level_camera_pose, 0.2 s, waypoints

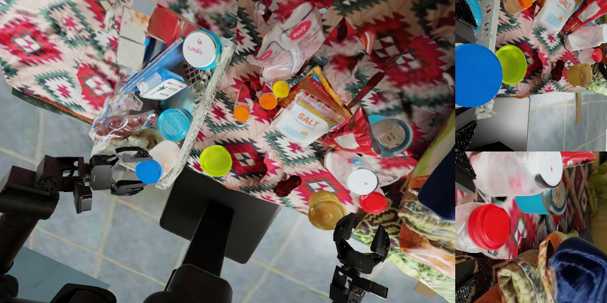R 330 679 -450, 31 54 78, 93 -1 -37, 82. L -330 608 -313, 73 65 -22, -30 1 -95, 76. Camera 797, -15 92 -36, 99 16 0
R582670137531554578593499463082 L417652172573565478470501405076

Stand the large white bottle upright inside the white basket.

R582670138532554578593500462082 L418655171573565477470500405035
